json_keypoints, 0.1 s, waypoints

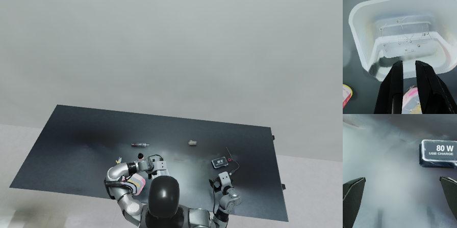R 238 -275 107, 72 32 -62, 40 -92 -2, 82. L 253 84 75, 3 -25 -97, -98 -19 2, 14. Camera -98 -9 1217, 57 2 -82, 7 -100 2
{"right": {"points": [152.4, -313.6, 181.2, 218.1, -228.0, 108.1, 258.8, -321.3, 106.3]}, "left": {"points": [249.1, 113.7, 191.2, 236.3, 80.7, 75.3, 269.5, 87.1, 74.7]}}

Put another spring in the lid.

{"right": {"points": [152.4, -313.7, 181.3, 218.2, -228.1, 108.2, 258.8, -321.4, 106.5]}, "left": {"points": [258.4, 97.0, 195.9, 248.1, 63.0, 80.1, 280.8, 70.4, 79.9]}}
